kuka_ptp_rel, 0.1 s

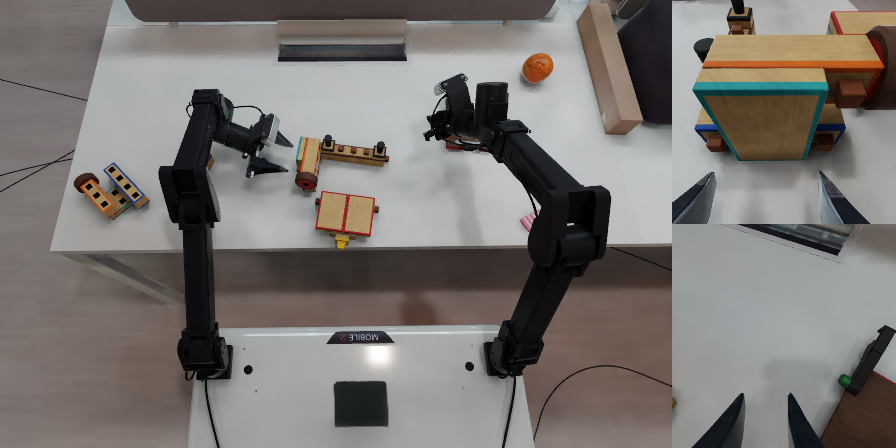R joints 6 116 87 -13 -19 -14, 545 -195 102, 65 40 -65, 48 -87 -5, 30. L joints 1 155 140 -91 59 111, 473 169 43, -13 -86 -49, -99 15 0, 68. Camera -42 57 907, 36 -1 -93, -1 -100 1

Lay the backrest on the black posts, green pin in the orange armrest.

R: PTP_REL {A1 0.28, A2 0.90, A3 1.58, A4 -0.89, A5 3.41, A6 2.46}
R: GRIP(28.6)
L: GRIP(67.6)
